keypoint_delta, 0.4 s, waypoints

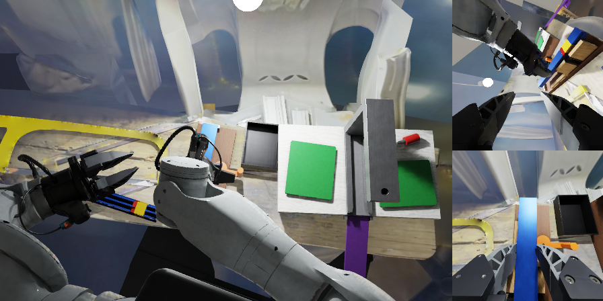R -52 929 244, 8 91 41, 98 0 -18, 34. L -189 849 233, 90 11 42, 1 96 -27, 48. Camera 992, 0 96 29, 100 0 0

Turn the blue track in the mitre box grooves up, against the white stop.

R501485500533501494466501506 L513498512508481497503488489
